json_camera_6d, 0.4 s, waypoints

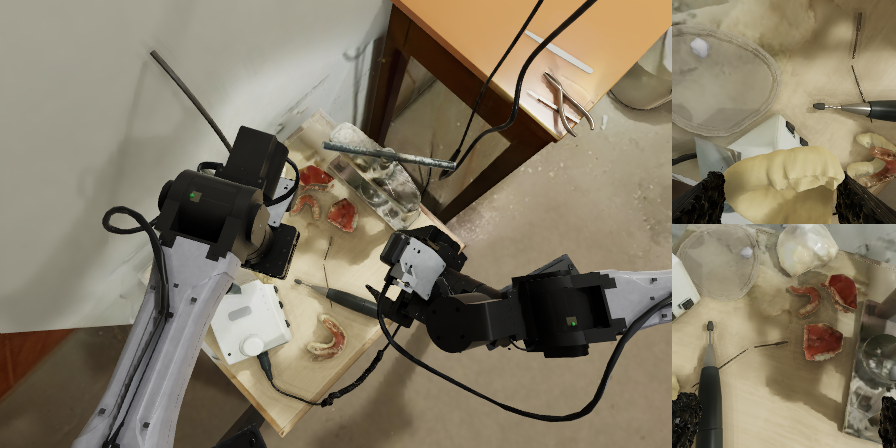R 76 55 621, -64 -30 71, 50 -86 9, 89. L -104 41 621, 2 22 98, 96 27 -8, 57. Camera 775, 0 -20 -98
{"right": {"position": [0.076, 0.055, 0.621], "rotation": [-0.582, -0.408, -0.704, 0.497, -0.863, 0.089], "gripper": 0.089}, "left": {"position": [-0.104, 0.041, 0.621], "rotation": [0.286, -0.936, 0.205, 0.958, 0.275, -0.079], "gripper": 0.057}}

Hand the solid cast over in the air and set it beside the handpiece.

{"right": {"position": [0.055, 0.099, 0.645], "rotation": [-0.427, -0.409, -0.807, 0.460, -0.866, 0.195], "gripper": 0.088}, "left": {"position": [-0.012, 0.055, 0.680], "rotation": [0.432, -0.884, 0.178, 0.850, 0.332, -0.410], "gripper": 0.052}}
